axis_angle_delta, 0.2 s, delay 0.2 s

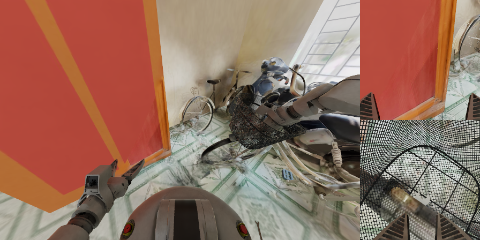R 536 -413 575, 51 15 -85, 60 -76 23, 35. L 339 266 546, 94 2 -35, 2 -100 0, 119. Base. Camera 39 23 978, 84 0 -54, 0 -100 0

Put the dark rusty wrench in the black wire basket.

right position: 0.1 -0.1 0.2; rotation: -0.08 -1.00 -0.03 0.7; gripper: 3.6
base: 0.0 0.0 0.0
